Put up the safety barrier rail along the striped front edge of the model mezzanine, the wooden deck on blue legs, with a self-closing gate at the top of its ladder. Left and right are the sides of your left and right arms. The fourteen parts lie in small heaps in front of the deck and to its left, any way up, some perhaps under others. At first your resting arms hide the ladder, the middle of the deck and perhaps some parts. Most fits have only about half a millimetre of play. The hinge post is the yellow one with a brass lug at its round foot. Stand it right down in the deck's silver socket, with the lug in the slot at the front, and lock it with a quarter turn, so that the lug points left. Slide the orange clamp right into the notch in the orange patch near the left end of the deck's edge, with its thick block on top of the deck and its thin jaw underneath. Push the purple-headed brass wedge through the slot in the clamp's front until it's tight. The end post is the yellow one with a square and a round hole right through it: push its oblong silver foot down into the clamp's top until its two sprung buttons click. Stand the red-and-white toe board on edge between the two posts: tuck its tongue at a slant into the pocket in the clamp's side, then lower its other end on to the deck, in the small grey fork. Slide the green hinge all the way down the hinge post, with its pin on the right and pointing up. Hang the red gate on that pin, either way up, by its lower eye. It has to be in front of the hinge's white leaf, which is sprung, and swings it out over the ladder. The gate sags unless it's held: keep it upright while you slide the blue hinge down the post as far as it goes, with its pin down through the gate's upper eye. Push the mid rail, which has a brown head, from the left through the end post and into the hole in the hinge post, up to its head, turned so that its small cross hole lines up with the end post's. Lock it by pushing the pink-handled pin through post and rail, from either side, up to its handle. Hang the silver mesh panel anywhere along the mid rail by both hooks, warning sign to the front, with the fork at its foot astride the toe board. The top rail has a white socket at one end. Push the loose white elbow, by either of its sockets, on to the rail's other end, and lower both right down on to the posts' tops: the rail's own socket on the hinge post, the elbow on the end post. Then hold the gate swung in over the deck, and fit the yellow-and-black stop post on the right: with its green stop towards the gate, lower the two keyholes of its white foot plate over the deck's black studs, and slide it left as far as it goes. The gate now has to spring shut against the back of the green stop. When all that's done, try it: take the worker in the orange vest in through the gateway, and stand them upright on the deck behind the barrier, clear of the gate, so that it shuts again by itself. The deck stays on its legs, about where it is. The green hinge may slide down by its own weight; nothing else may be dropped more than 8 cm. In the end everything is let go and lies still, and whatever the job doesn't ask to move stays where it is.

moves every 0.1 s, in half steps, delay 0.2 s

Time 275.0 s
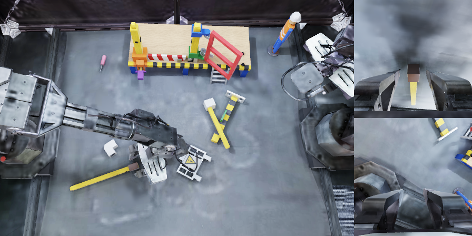C572 R585647319499600500548501413032 L469696274455588484467500594039

L499502498498500501475
L499500498500500500484
L500500500500500500484
L502500499500500500484
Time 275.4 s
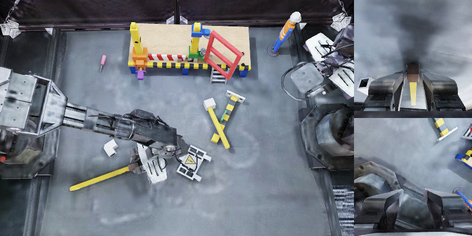C572 R585647319499600500548501413032 L469696274454588484467500594017

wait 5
L506476500498500496490
L513454499500500494490
L512434502500500494490
L514422503499498492490
L502428525501484493490
L490438548502472495490
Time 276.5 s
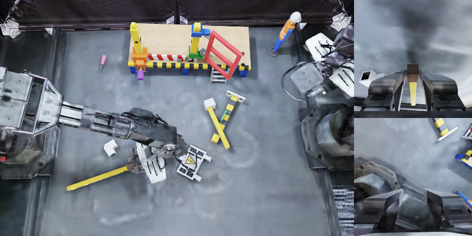C572 R585647319499600500548501413032 L468691274453587484467500594017

L478450568502460495490
L472460579503454497490
L470466573502452495490
L468470570502452495490
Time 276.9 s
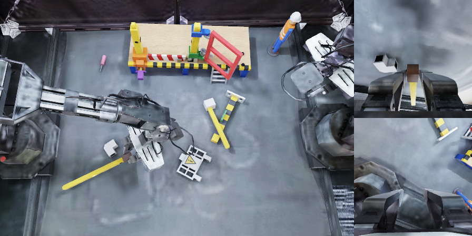C572 R585647319499600500548501413032 L466683281457588478453499588017

L464472565502452495490
L463474561504452494490
L464476558504452494490
L467476555502452495490
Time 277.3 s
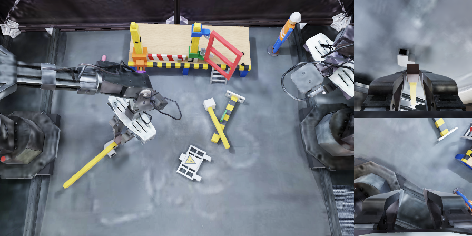C572 R585647319499600500548501413032 L460679292466588468430499572017

L470478554502452495490
L472480553503452497490
L475480554503452497490
L477480553503452497490
